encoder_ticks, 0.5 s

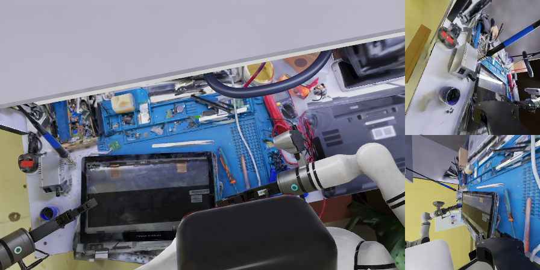R joints -14 101 -114 -101 -91 -75 173, 105 -30 69, -10 86 -50, 6 -50 -87, 42. L joints 22 -97 63 79 92 99 -153, 156 304 58, 32 -67 -68, 12 -68 72, 64. Camera 147 22 850, 15 -3 -99, -19 -98 0
1893,3201,748,903,1012,1196,4014,42,2302,942,2766,2946,3095,3179,304,64

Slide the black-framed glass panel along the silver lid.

1893,3201,748,903,1012,1196,4014,43,2308,932,2774,2959,3104,3172,298,64
